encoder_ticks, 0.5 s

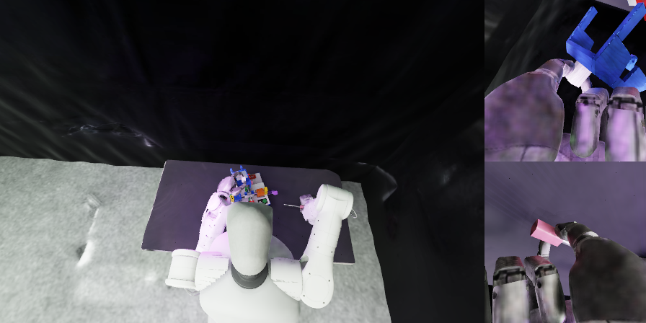R joints 123 -14 -97 102 -38 -40 -12, 431 -313 48, 0 -6 -100, -98 21 -1, 16, tips -37 -83 196, -34 -105 195, -18 -75 99, 1 -78 91, 19 -87 80. L joints 9 -5 76 120 -131 20 -31, 476 45 251, 49 -71 -50, 84 54 6, 18, tips -41 82 195, -40 109 195, -17 75 101, 3 76 93, 21 82 84. Camera -86 36 1324, 53 2 -85, 8 -100 2
3446,1885,947,3209,1614,1592,1909,16,-37,-83,196,-34,-105,195,-18,-75,99,1,-78,91,19,-87,80,2155,1993,2916,3419,556,2275,1696,18,-41,82,195,-40,109,195,-17,75,101,3,76,93,21,82,84

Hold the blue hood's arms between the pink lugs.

3446,1885,947,3209,1614,1592,1909,9,-37,-83,196,-34,-105,195,-18,-75,99,1,-78,91,19,-87,80,2138,1966,2874,3402,558,2225,1717,10,-41,82,195,-40,110,196,-17,75,101,3,76,93,21,82,84
